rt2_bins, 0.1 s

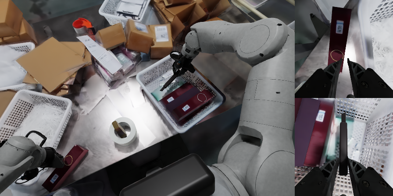R 459 -327 86, -3 24 -97, 91 40 7, 22. L 286 360 92, 0 -1 -100, 76 65 0, 20. Camera 117 6 808, 36 -16 -92, -41 -91 0

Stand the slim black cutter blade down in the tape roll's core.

0 125 130 136 125 120 138 255 128 128 128 128 128 128 195
